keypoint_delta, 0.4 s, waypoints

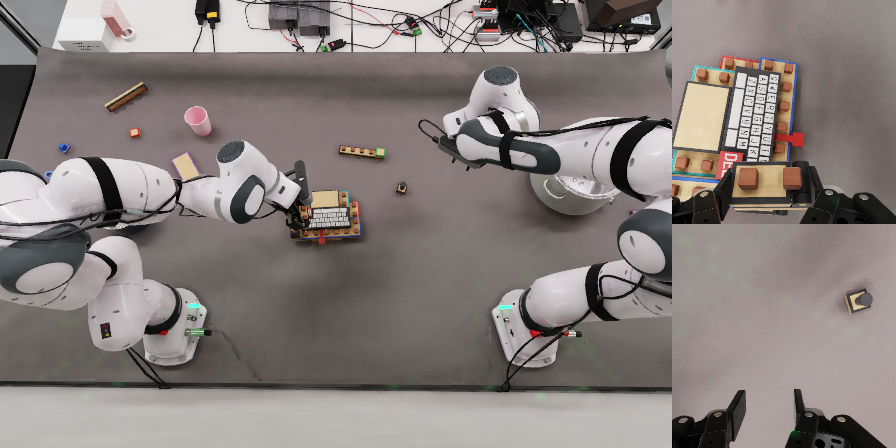R 363 1032 566, 5 100 -6, -79 8 61, 44. L -108 1068 412, 37 92 -9, 17 -16 -97, 64. Camera 1214, -1 94 34, 100 1 0

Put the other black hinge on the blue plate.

R550510511482504509495496512 L565516504519496554538477476
